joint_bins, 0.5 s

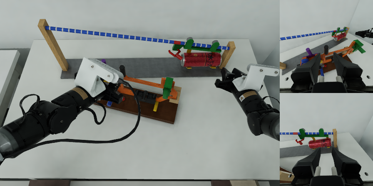R joints -4 91 -29 -13 -38 18, 401 -290 142, 94 7 -35, 1 -98 -18, 31. L joints -35 74 -42 -17 -2 13, 329 78 220, 76 -47 -44, -53 -85 -1, 36. Camera -4 -7 705, 50 2 -87, 1 -100 -1

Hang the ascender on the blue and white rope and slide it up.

128 128 128 128 128 128 88 129 149 118 147 116 109 108
